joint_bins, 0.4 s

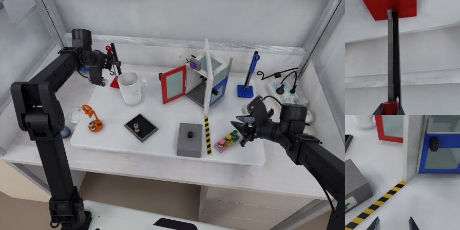R joints 5 82 47 0 -43 -28, 367 -156 111, 52 73 -43, 81 -58 0, 28. L joints 11 115 103 -26 16 -166, 574 360 142, 76 -14 -64, 18 98 1, 12. Camera -110 -37 710, 61 13 -78, 18 -98 -2

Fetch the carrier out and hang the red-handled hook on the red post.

128 128 128 128 128 128 81 127 134 135 128 127 127 0
